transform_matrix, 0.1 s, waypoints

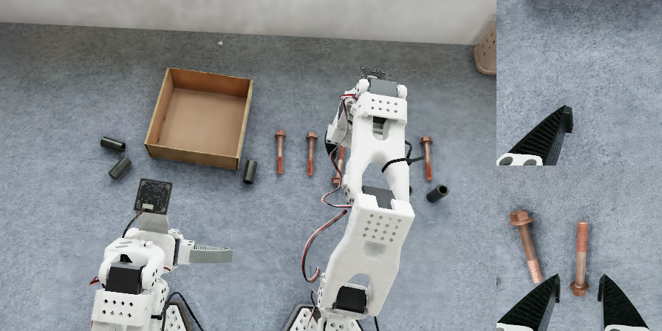R 242 -161 51, -5 0 -100, -21 -98 1, 21. L 120 98 35, 50 -4 -86, -11 -99 -1, 114. Camera -6 -1 562, 41 -1 -91, 3 -100 2
right matrix: 0.976 -0.211 -0.045 0.242 -0.211 -0.977 -0.001 -0.161 -0.044 0.011 -0.999 0.051; gripper: 0.021
left matrix: 0.859 -0.106 0.502 0.120 -0.096 -0.994 -0.045 0.098 0.504 -0.010 -0.864 0.035; gripper: 0.114

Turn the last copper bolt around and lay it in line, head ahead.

right matrix: 0.979 -0.202 -0.036 0.242 -0.203 -0.979 -0.003 -0.161 -0.035 0.011 -0.999 0.036; gripper: 0.022
